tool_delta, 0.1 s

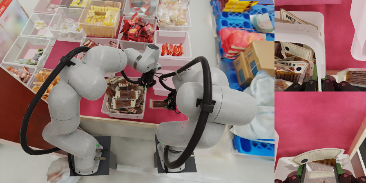R 198 1057 441, -53 85 6, -12 -1 -99, 51. L 57 1022 544, -10 96 -28, 99 6 -13, 9. Camera 1181, 0 89 45, 100 0 0

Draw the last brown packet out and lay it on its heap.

R474486452498494493460 L508512520500499497491
